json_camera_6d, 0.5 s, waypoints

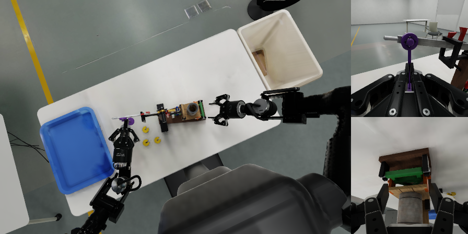R 170 -29 845, -60 2 80, -9 99 -9, 62. L -210 22 749, 4 -97 24, 100 4 0, 5. Camera 926, 0 -12 -99
{"right": {"position": [0.170, -0.029, 0.845], "rotation": [0.794, 0.126, 0.595, -0.090, 0.992, -0.089], "gripper": 0.062}, "left": {"position": [-0.210, 0.022, 0.749], "rotation": [0.005, -0.244, -0.970, 0.999, 0.040, -0.005], "gripper": 0.005}}

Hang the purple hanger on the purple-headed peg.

{"right": {"position": [0.170, -0.029, 0.845], "rotation": [0.794, 0.126, 0.595, -0.091, 0.992, -0.089], "gripper": 0.063}, "left": {"position": [-0.209, 0.024, 0.750], "rotation": [0.004, -0.247, -0.969, 0.999, 0.040, -0.006], "gripper": 0.000}}
